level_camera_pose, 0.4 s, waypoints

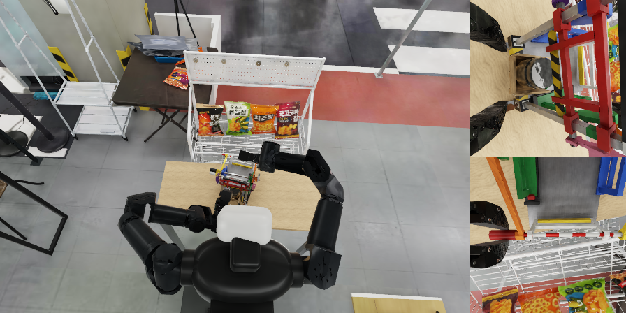R 179 1250 714, 4 90 44, 22 -44 87, 18. L 17 1309 516, 26 72 65, 93 -1 -36, 82. Camera 1408, 2 85 52, 100 -3 0
R545813429504590544522456587018 L504827379526572565593499464082

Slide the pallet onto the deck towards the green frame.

R545812429504590544522456587000 L504827379526572565593499464029
